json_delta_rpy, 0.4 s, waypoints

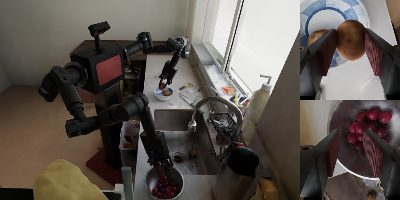R 732 -422 129, 34 -2 -94, -94 0 -34, 31. L 323 236 125, -39 12 -91, -92 1 40, 36. Camera 929 -826 824, -46 68 -57, 83 56 0

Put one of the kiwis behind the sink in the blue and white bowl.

{"right": {"position": {"x": 0.0, "y": 0.0, "z": 0.1}, "rotation": {"roll": 0.0, "pitch": -0.1, "yaw": 0.0}, "grip": 0.39}, "left": {"position": {"x": -3.8, "y": 0.5, "z": -15.9}, "rotation": {"roll": 0.2, "pitch": -0.2, "yaw": 0.3}, "grip": 0.39}}
